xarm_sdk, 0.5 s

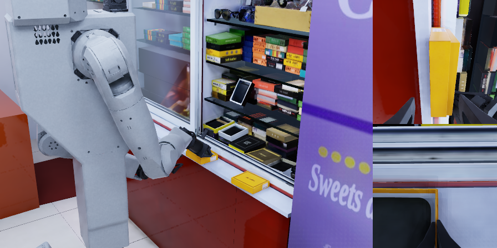R 589 203 37, 76 12 -64, 13 -99 -2, 2. L 463 267 10, 99 14 -1, 1 0 100, 43. Base. Camera -339 -1432 883, 41 84 -34, 90 -44 0
right.set_servo_cartesian([588.7, 202.6, 37.4, -177.9, -49.9, 6.1])
right.set_gripper_position(15)
left.set_servo_cartesian([463.5, 266.8, 9.6, 90.6, 0.1, 98.0])
left.set_gripper_position(403)
base.move(0.0, 0.0, 0.0)

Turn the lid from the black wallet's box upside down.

right.set_servo_cartesian([588.9, 205.2, 38.1, -179.7, -50.9, 7.2])
right.set_gripper_position(0)
left.set_servo_cartesian([463.5, 266.9, 9.4, 90.7, 0.1, 98.0])
left.set_gripper_position(413)
base.move(0.0, 0.1, 0.0)
